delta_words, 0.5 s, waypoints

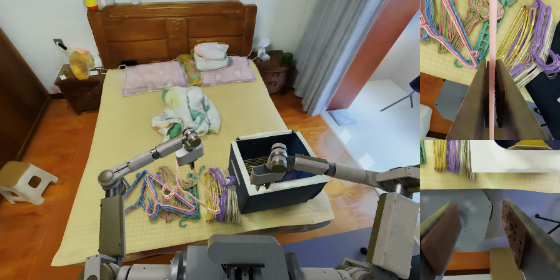R 260 890 446, 0 100 -1, 98 1 22, 40. L -89 985 615, 3 100 -2, 86 -1 51, 4. Camera 1407, 1 77 64, 100 -1 0

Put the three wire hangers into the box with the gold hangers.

R left 86 down 10 near 13 ccw 6 close 1 L right 138 up 26 near 33 tipaway 1 cw 8 tipleft 1 close 4
